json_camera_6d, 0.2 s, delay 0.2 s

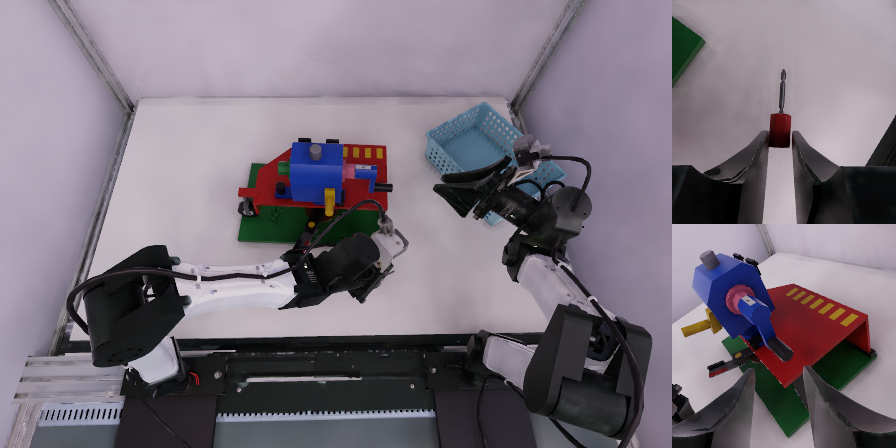R 210 -79 712, -79 -58 20, 55 -54 64, 36. L 82 117 802, 65 -1 76, 55 69 -47, 15. Camera 837, 1 -47 -88
{"right": {"position": [0.210, -0.079, 0.712], "rotation": [0.263, -0.616, -0.743, 0.552, -0.536, 0.639], "gripper": 0.036}, "left": {"position": [0.082, 0.117, 0.802], "rotation": [0.518, -0.723, -0.458, 0.553, 0.691, -0.466], "gripper": 0.015}}

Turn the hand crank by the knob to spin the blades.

{"right": {"position": [0.198, -0.071, 0.733], "rotation": [0.418, -0.821, -0.390, 0.424, -0.204, 0.883], "gripper": 0.036}, "left": {"position": [0.061, 0.083, 0.753], "rotation": [0.226, -0.870, -0.439, 0.850, 0.396, -0.347], "gripper": 0.000}}
